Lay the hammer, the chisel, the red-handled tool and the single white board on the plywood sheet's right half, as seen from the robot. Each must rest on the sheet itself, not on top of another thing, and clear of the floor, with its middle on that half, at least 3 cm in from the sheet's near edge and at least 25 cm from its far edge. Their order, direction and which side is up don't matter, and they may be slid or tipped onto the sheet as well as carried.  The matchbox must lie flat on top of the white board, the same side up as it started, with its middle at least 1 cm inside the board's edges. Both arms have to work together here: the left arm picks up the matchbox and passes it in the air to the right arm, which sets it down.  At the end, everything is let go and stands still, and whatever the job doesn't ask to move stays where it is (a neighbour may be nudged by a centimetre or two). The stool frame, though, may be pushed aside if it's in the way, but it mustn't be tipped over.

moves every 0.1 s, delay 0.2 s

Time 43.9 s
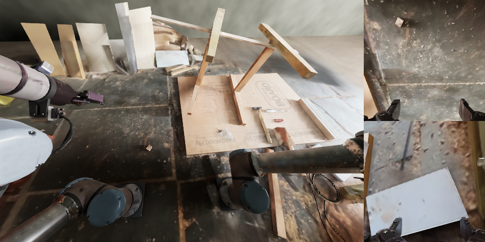C559 R772672266518596522510520403087 L410587320498589546400501494088

R502502493
R501502496
R500502498
R500502498
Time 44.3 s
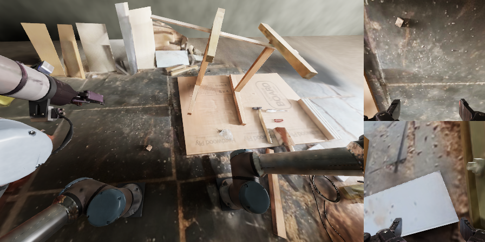C559 R774673262519596523510521403087 L410587320498589546400501494088

R500502499
R500502499
R500502499
R500502499
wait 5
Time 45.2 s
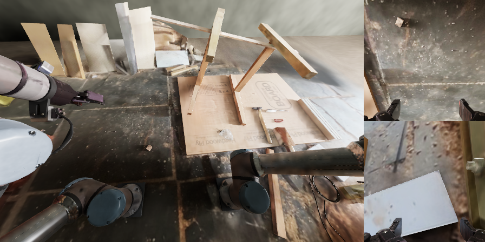C559 R774673261518596523510521403087 L410587320498589546400501494088

R503503500
R505506501
R514515502
R521524504
R530534506
R536542508
R532545507
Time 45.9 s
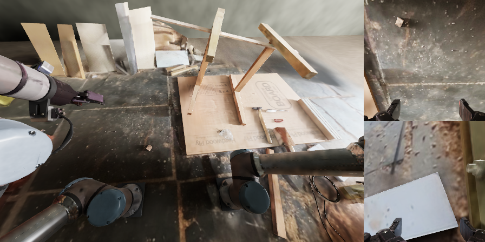C559 R777676261518596523510521403087 L410587320498589546400501494088

R526545506
R518538504
R511531503
R506521502
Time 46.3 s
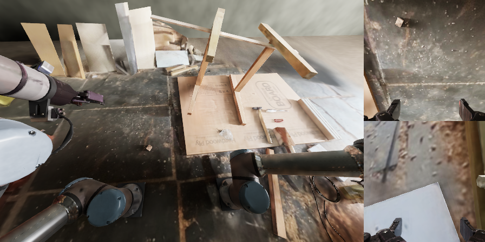C559 R784687263518596523510521403087 L410587320498589546400501494088

R503513502
R500500500
hold
hold
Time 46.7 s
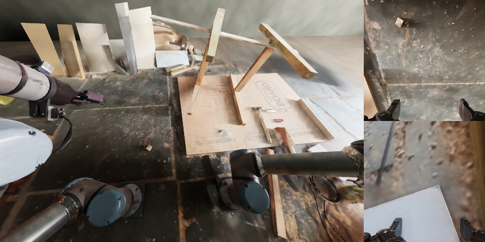C559 R786691264518596523510521403087 L410587320498589546400501494088

R500498499
hold
hold
hold
hold
hold
hold
R500499499
R500500500
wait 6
R501502502
R502503503
R501504510
R501504517
R496504519
R492503518
